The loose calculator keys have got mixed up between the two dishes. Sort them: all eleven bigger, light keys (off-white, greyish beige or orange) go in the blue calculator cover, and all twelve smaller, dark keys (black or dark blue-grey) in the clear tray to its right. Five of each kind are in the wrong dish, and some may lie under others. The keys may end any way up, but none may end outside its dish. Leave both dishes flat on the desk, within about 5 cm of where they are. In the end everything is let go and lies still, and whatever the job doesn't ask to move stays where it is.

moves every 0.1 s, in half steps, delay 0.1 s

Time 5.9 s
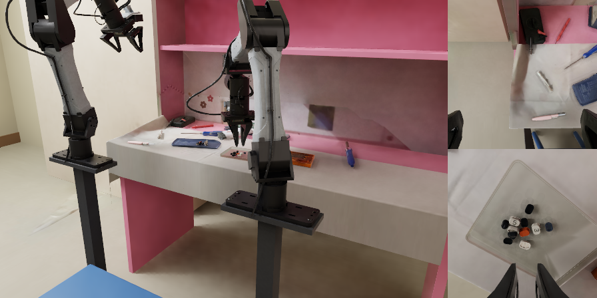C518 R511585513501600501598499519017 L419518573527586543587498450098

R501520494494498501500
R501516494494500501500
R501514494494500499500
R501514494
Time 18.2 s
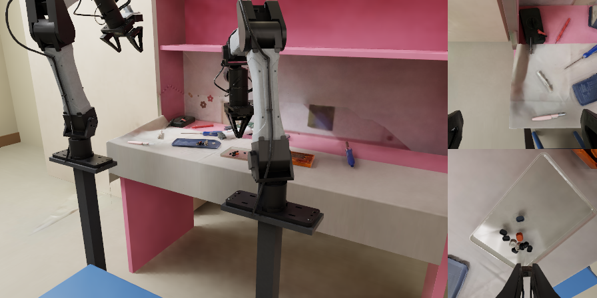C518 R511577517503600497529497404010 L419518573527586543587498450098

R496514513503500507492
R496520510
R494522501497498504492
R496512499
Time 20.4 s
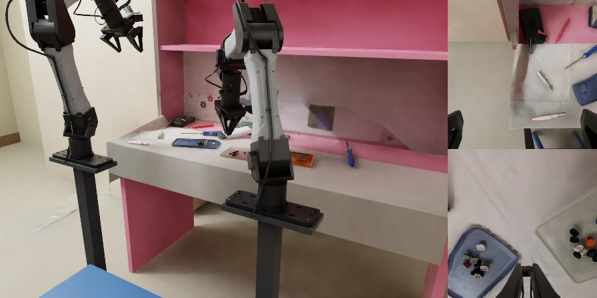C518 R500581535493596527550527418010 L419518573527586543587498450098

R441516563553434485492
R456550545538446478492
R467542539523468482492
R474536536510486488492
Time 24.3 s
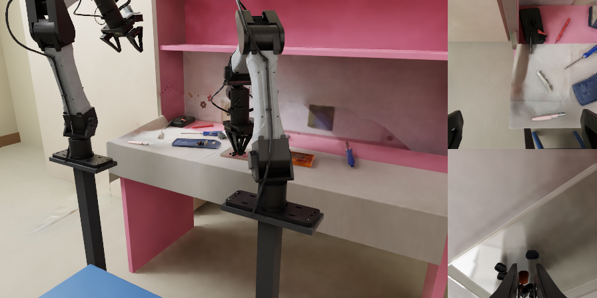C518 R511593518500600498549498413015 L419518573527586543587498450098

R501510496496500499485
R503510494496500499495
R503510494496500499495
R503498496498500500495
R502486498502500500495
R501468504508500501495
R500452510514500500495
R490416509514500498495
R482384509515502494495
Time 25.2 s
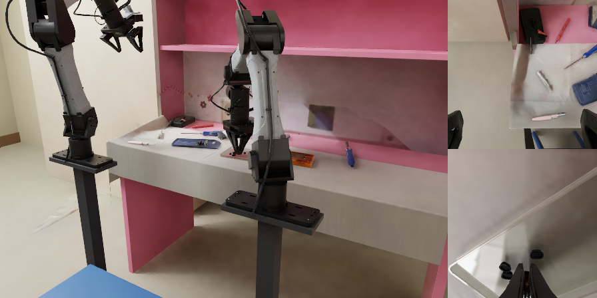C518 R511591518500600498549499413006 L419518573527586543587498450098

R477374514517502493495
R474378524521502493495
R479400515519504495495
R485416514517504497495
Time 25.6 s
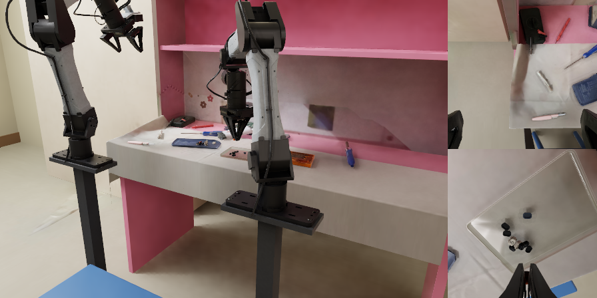C518 R509578517502600498550497413006 L419518573527586543587498450098

R494468513508502501495
R500514514501500504495
R500520512
R499522506
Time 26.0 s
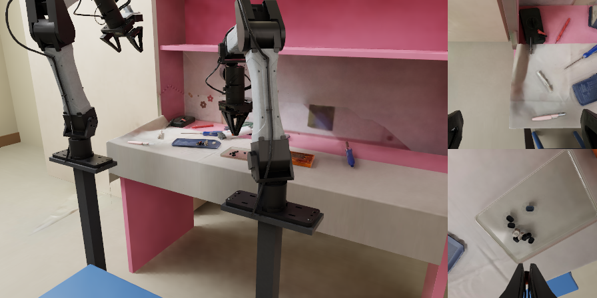C518 R508578518501600499549498413006 L419518573527586543587498450098

R500512498
hold
hold
hold
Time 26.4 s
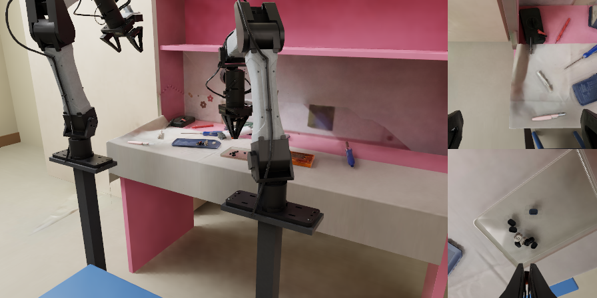C518 R508580518501600498549497413006 L419518573527586543587498450098

R480490523510490504495
R456480545517480505495
R440494555525458506495
R427506561532438505495
R423514562536422502495
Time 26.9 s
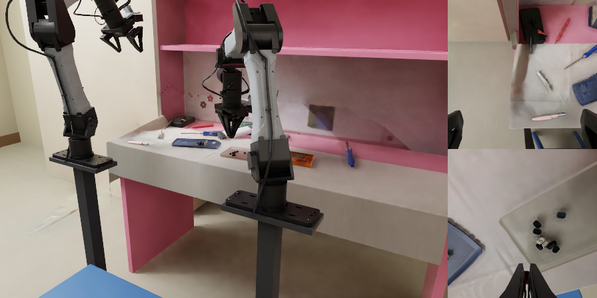C518 R502580527497599512561511422006 L419518573527586543587498450098

R426526556537416496495
R442542545530426489495
R457550535525438482495
R466536533518462487495
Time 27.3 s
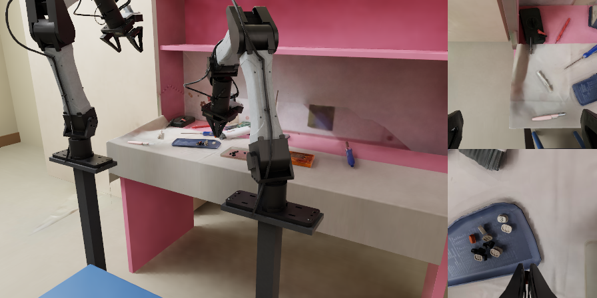C518 R492585538490594531585525453006 L419518573527586543587498450098

R470516535514482492495
R477488527511492496514
R482464523514496498513
R491448517514496502509
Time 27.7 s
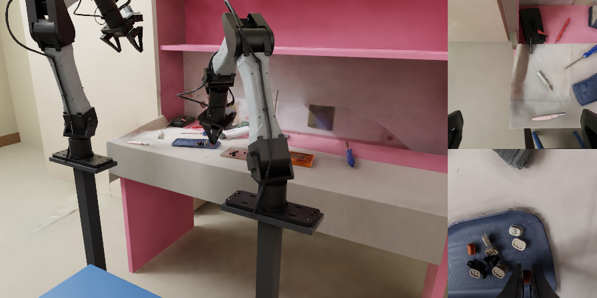C518 R490590540490594533589523460018 L419518573527586543587498450098

R499442508513494504500
R511410494511486498500
R517380481505478493500
R543380461494454477500
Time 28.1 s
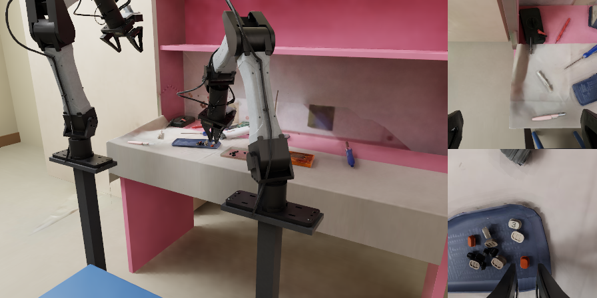C518 R493586535492596527591518464018 L419518573527586543587498450098

R557388461489432468500
R563410454485418467500
R560426455483412471500
R548462470489428480500
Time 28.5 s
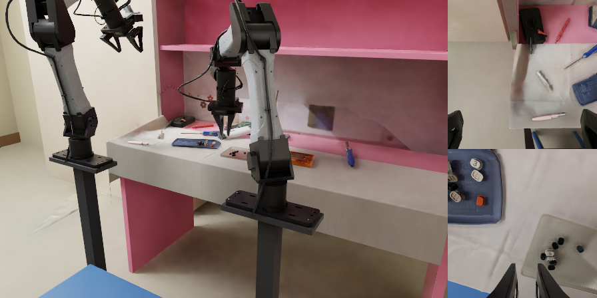C518 R503578522501600504600499495018 L419518573527586543587498450098

R537492486498446489500
R519526497498466498500
R507550495491480503500
R500542502495488505500
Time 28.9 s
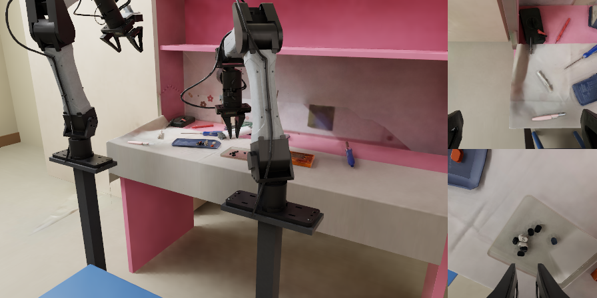C518 R507581520503600501599497517018 L419518573527586543587498450098

R498538502493492505500
R498522500495496503500
R498510502
R496504501
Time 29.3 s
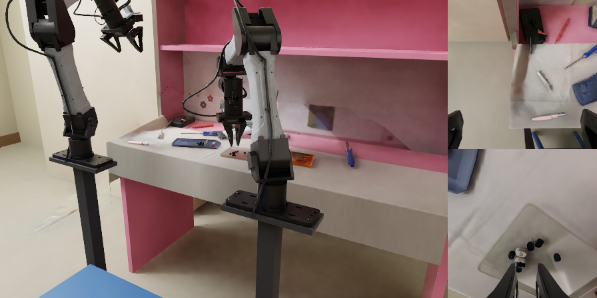C518 R507586520502600498598498520018 L419518573527586543587498450098

hold
hold
hold
R496504499499508504482
R496508497499518504482
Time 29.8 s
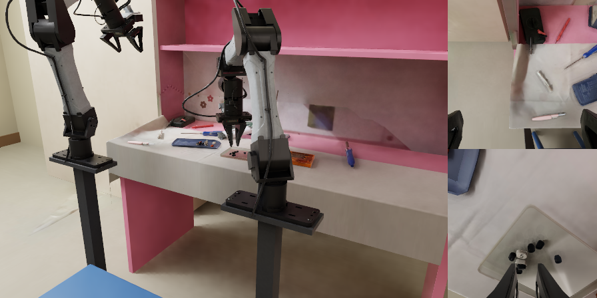C518 R507587521502600499598499520004 L419518573527586543587498450098

R496514497499520504500
R499516496500520502500
R498518498500514502500
R500518498500510500500
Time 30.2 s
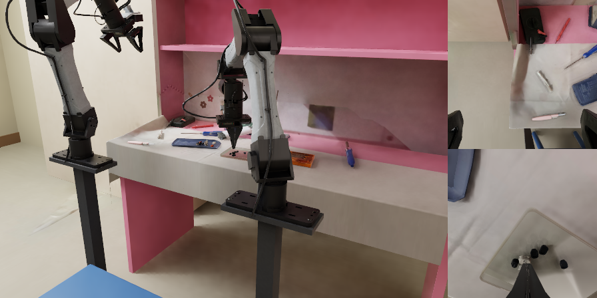C518 R507589520500600499599500513000 L419518573527586543587498450098

R500518498500508500500
R500516498498506500500
R500510498
R500506498
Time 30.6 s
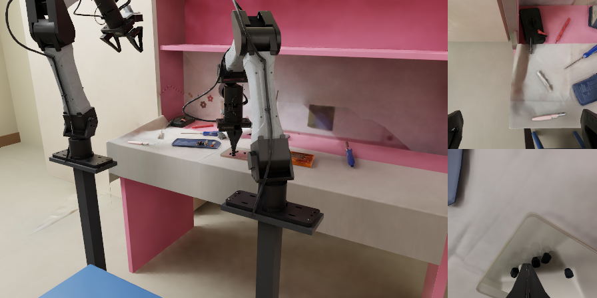C518 R507592520500600498599500512000 L419518573527586543587498450098

R502502500
R504502499
R512502492496504499500
R519502485492504499500
R525502486492504499500
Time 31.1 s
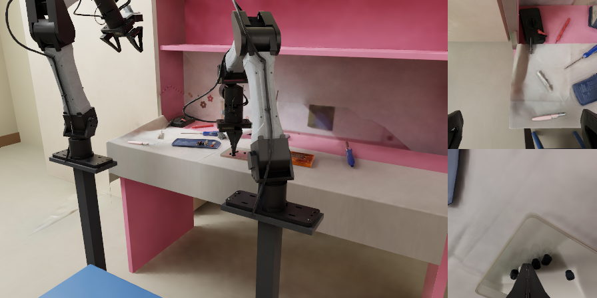C518 R507592520499600498599501511000 L419518573527586543587498450098

R528502491494502497500
R528502491494502497500
R522502492
R516502491
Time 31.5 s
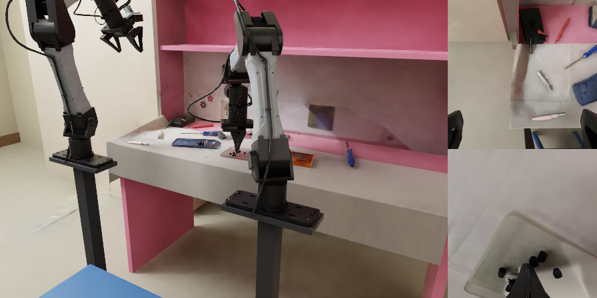C518 R510592520498600497600502509000 L419518573527586543587498450098

R510502491
R507482497503500496500
R506460503511500498500
R501432508515472494500
R495402515520446489500
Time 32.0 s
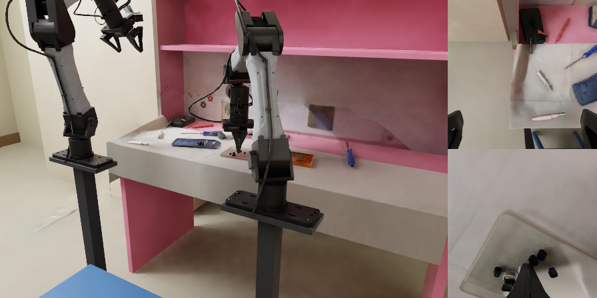C518 R511591519498600496599502511000 L419518573527586543587498450098

R496396511520428489516
R494396511520422489516
R497452506511444496511
R501506508504466503500
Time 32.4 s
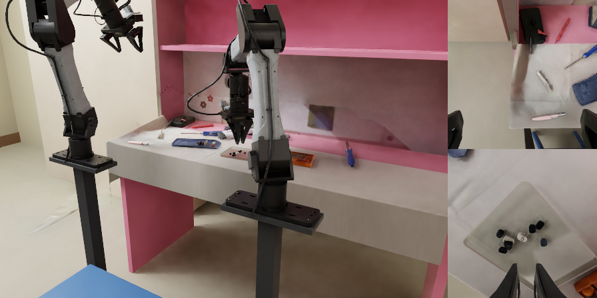C518 R511582517502600498591499542016 L419518573527586543587498450098

R503524507501484504500
R502528500497490504500
R503522496496496501500
R500512502
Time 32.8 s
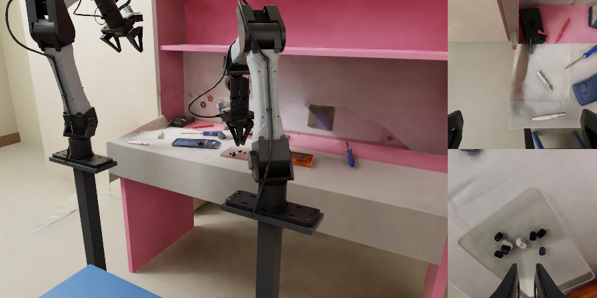C518 R512586518501600499587499548016 L419518573527586543587498450098

R498504502
hold
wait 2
R496508497
R497518495500498502500
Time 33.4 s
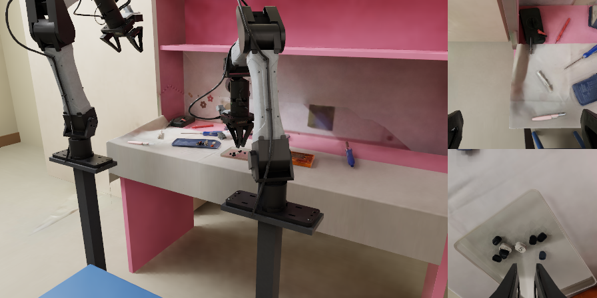C518 R512587518501600499587499549016 L419518573527586543587498450098

R497524493
R497526493
R499522496
R498520498
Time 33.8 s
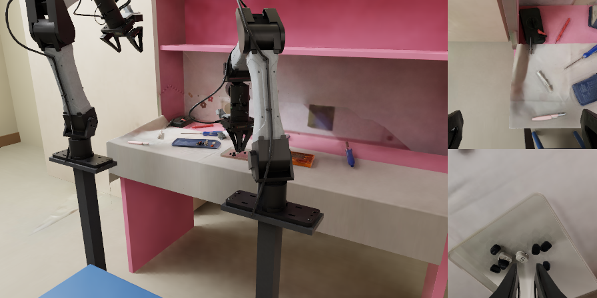C518 R512591518501600499587500549016 L419518573527586543587498450098

R498516498
R499514496
R499510494498500502485
R499508496498500502485
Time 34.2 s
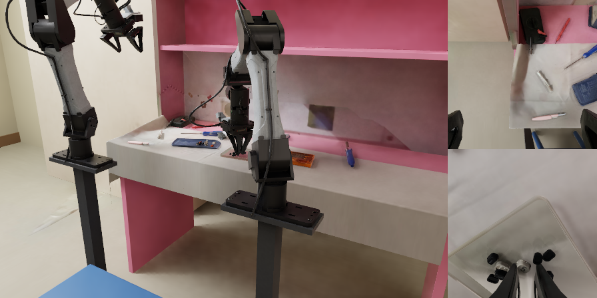C518 R512593518501600499587500549009 L419518573527586543587498450098

R499508494496500501492
R499506494496500501492
R498494498502500502492
R498482502506500503492
R497466506510500504492
R496448510516500503492
R488414508516500499492
R483384505515502494492
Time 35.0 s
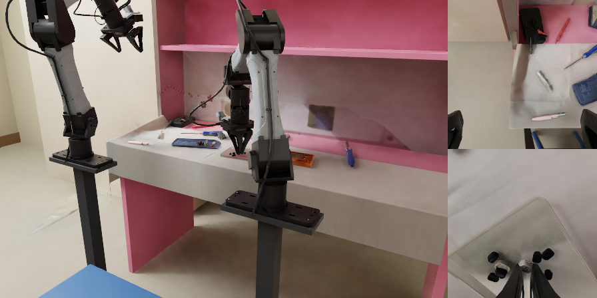C518 R512590518500600500587500549009 L419518573527586543587498450098

R483380507513502494492
R479384519519502495492
R483402515517504495492
R488416512517504497492
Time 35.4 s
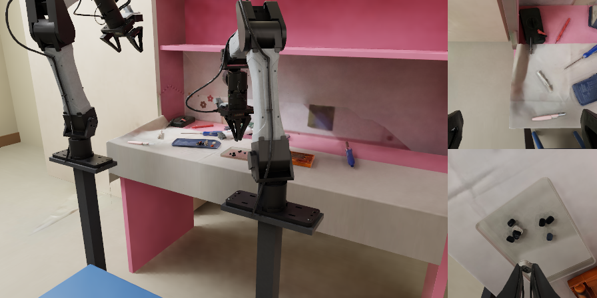C518 R510578515502600498587499549009 L419518573527586543587498450098

R494468513510502500492
R500514512503500505492
R500520510
R502522502
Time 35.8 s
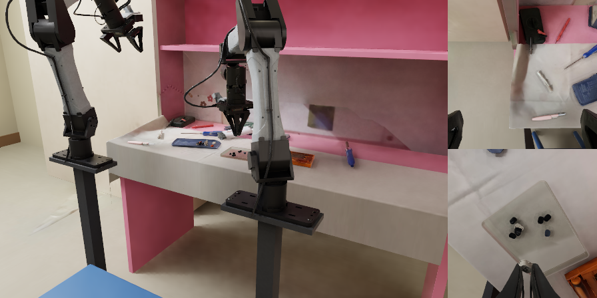C518 R509578517501600500587499549009 L419518573527586543587498450098

R503512496
hold
hold
hold
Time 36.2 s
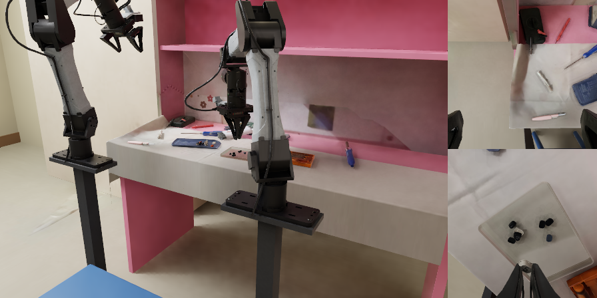C518 R509580516501600499587500550009 L419518573527586543587498450098

R474490520508502503492
R447480538517502507492
R421476547530506515492
R398470550539508521492
R381472555550514531492
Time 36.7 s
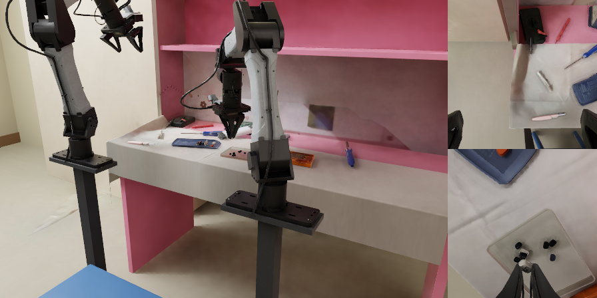C518 R501580525496599513587497549009 L419518573527586543587498450098

R372476551554516538492
R382496549549518533492
R398522540536520526492
R422536527521518518492
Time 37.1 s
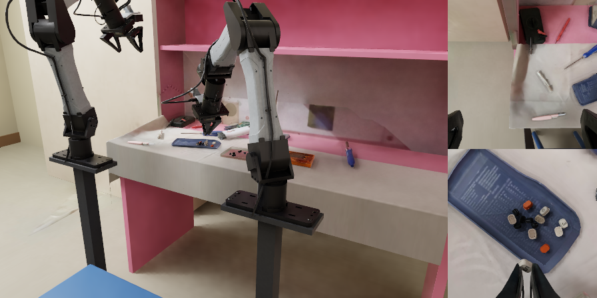C518 R480581536479587544589499545009 L419518573527586543587498450098

R439548522512516512492
R456538523507514507492
R460516530507510505492
R471484526510508504514
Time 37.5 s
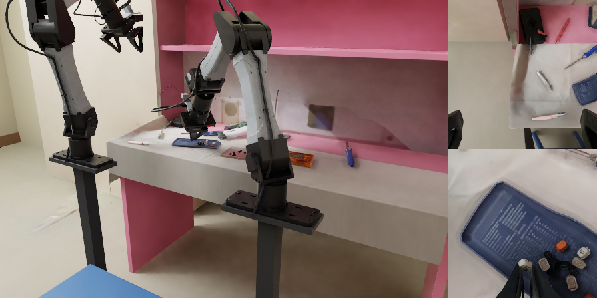C518 R473589540476583550591502541009 L419518573527586543587498450098

R475458526513506506507
R486440520515502507500
R498434514515500507500
R513404504511500506500
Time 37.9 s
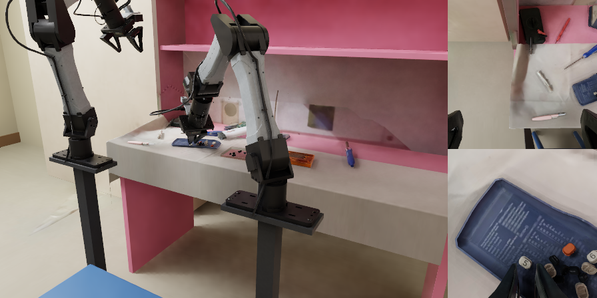C518 R472590540477583550592502540016 L419518573527586543587498450098

R525376494507500505500
R564382470487506496500
R589394456472510487500
R603426453459514477484
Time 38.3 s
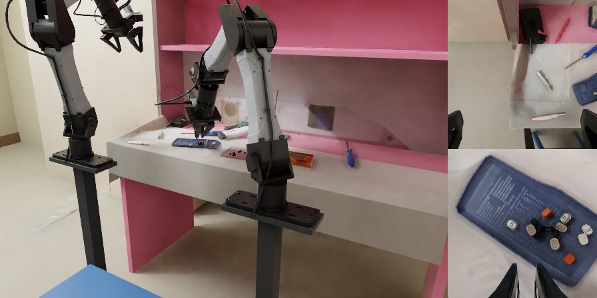C518 R484582530485593534593502536016 L419518573527586543587498450098

R609452456454516470484
R597462468464512474500
R588476474471510477500
R568506483483504483500
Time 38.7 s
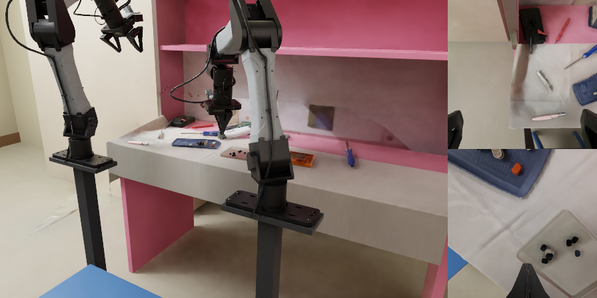C518 R501577518500600504596499528000 L419518573527586543587498450098

R552528495492500486500
R526540502497498495500
R510548500494496501500
R502538502495496503500
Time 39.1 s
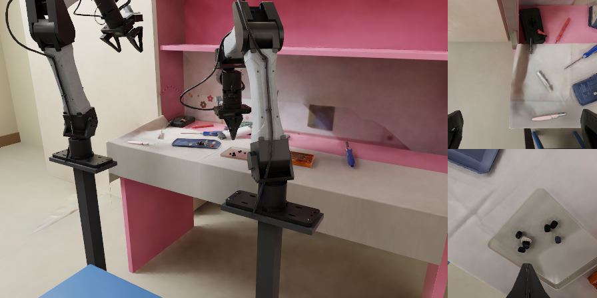C518 R507583518502600500596498528000 L419518573527586543587498450098

R502528502
R500518500
R500512500
R500508500
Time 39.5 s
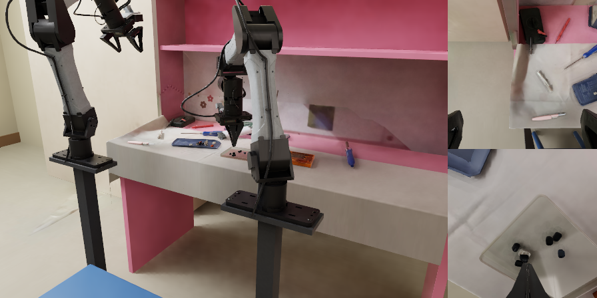C518 R507586518501600499596499529000 L419518573527586543587498450098

R500504500
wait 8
R502508500500490500500
R500516500498478500500
R500522498498478500500
